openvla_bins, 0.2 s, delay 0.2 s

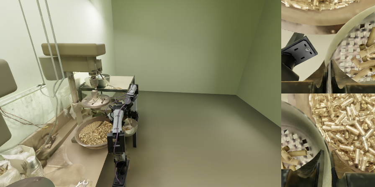R -184 250 1149, -60 75 -27, -60 -21 77, 9. L -173 299 1041, -29 71 64, 56 -41 72, 4. Camera 926, 0 -92 -39

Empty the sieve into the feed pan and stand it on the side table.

129 128 126 126 128 127 0 128 128 128 128 129 127 129
